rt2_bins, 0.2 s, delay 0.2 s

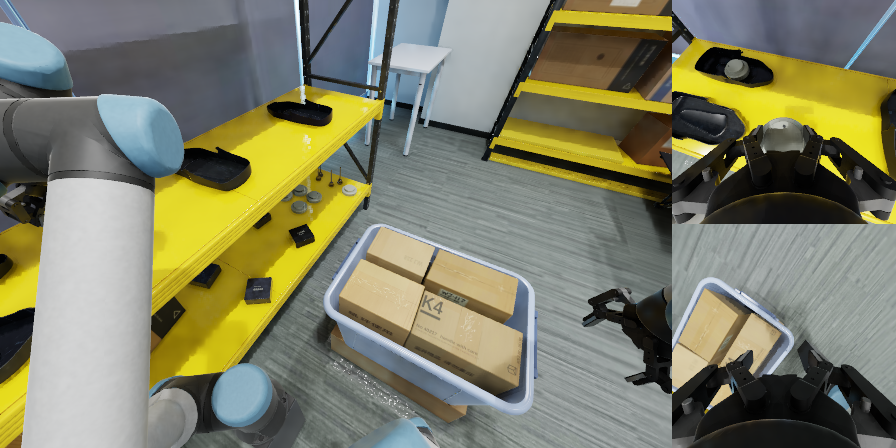R 363 -341 12, 1 1 -100, -81 -59 -1, 85. L 41 605 179, -18 53 -83, 96 29 -3, 62. Camera -18 5 487, 62 34 -71, 49 -87 1

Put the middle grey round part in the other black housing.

0 128 128 128 128 128 128 0 84 125 127 130 132 183 186
